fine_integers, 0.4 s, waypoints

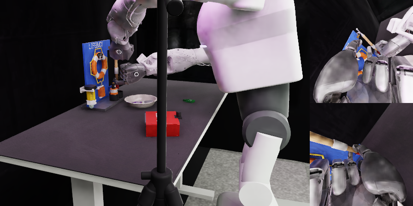R 604 -111 97, 94 -29 -17, -30 -95 -3, 8, tips -44 -87 190, -44 -106 193, -28 -78 95, -8 -81 90, 11 -88 80. L 544 -23 261, 31 -95 -1, -14 -3 -99, 27, tips -49 81 190, -47 116 190, -28 84 91, -7 86 85, 10 93 75. Camera -27 1183 391, 30 -91 -28, -95 -31 0
60400,-11072,9702,22441,-3797,19036,850,-4396,-8737,19021,-4447,-10621,19267,-2820,-7817,9529,-785,-8068,8994,1100,-8836,8029,54396,-2302,26122,-4891,20934,-21174,2651,-4880,8111,18964,-4719,11629,19029,-2846,8386,9093,-721,8595,8532,1037,9312,7472

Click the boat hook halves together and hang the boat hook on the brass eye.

60390,-11028,8961,22474,-3772,19043,0,-4451,-8653,19071,-4433,-10580,19250,-2820,-7817,9529,-786,-8069,8993,1100,-8836,8029,54396,-2303,26124,-4876,20946,-21170,2916,-4869,8141,18954,-4710,11604,19021,-2840,8379,9103,-721,8595,8532,1037,9312,7472
